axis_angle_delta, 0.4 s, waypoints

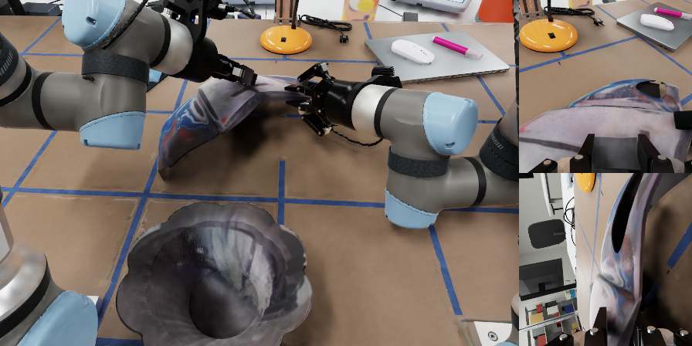R 507 -15 87, 67 65 -34, -33 -15 -93, 22. L 523 80 114, 59 -52 -61, -58 -80 13, 39. Camera -68 11 481, 68 5 -73, 6 -100 -1

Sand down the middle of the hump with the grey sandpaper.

right position: 0.0 0.0 0.0; rotation: -0.28 0.96 -0.02 0.4; gripper: 0.0
left position: 1.0 0.8 -0.3; rotation: -0.28 0.96 0.04 1.0; gripper: 0.1
